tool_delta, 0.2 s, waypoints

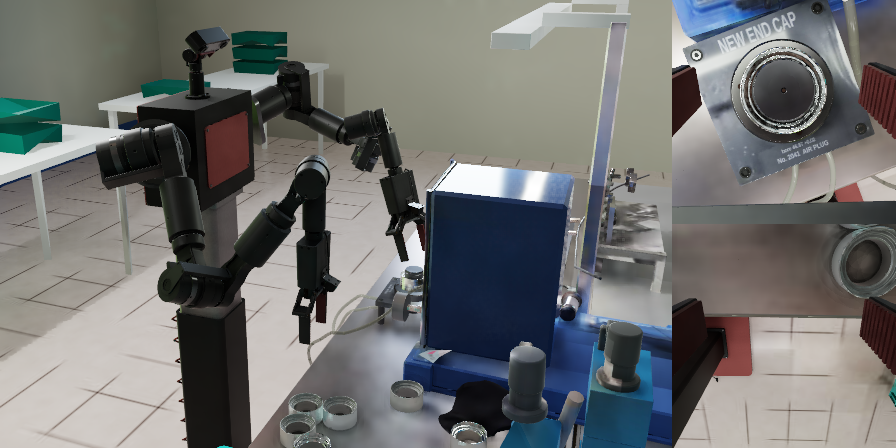R -48 736 1346, -2 100 1, -32 0 -95, 86. L 205 708 1699, 25 94 -22, -65 0 -76, 86. Camera 882, 0 34 94, 100 0 0

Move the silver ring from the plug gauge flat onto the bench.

R498499503 L492500511500501501500
